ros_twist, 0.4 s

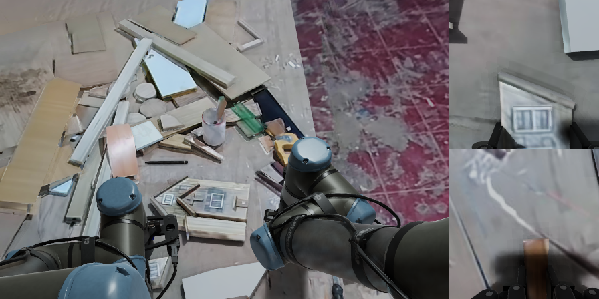R 433 -155 17, 1 0 -100, -24 -97 0, 21. L 347 174 14, -1 -5 -100, -99 -16 2, 63. Camera -113 3 990, 64 -1 -77, -1 -100 0

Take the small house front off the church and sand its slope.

right_twist: {linear: {x: -0.001, y: 0.000, z: 0.000}, angular: {x: 0.00, y: 0.01, z: 0.00}}
right_gripper: {position: 0.036}
left_twist: {linear: {x: -0.001, y: 0.000, z: 0.000}, angular: {x: 0.00, y: -0.01, z: 0.00}}
left_gripper: {position: 0.087}
